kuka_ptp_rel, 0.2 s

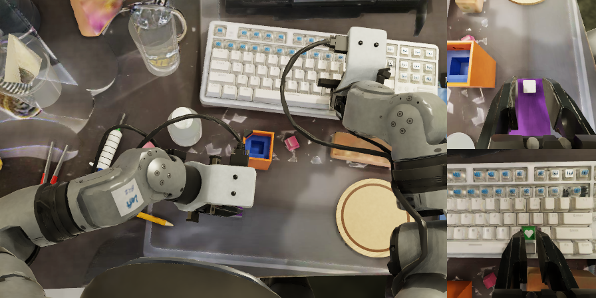R joints -52 -28 16 21 79 66 -45, 373 -141 50, 48 3 -88, 2 -100 -2, 13. L joints -37 46 -50 -32 -18 54 -36, 192 -9 43, 3 -65 -76, -100 -3 -2, 28. Camera 100 0 729, 23 3 -97, 14 -99 0

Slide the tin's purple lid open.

R: PTP_REL {A1 0.11, A2 -0.05, A3 0.05, A4 -0.09, A5 -0.04, A6 -0.09, A7 0.05}
R: GRIP(0.0)
L: PTP_REL {A1 -0.10, A2 -0.15, A3 -0.04, A4 0.08, A5 0.01, A6 0.07, A7 0.03}
L: GRIP(27.8)
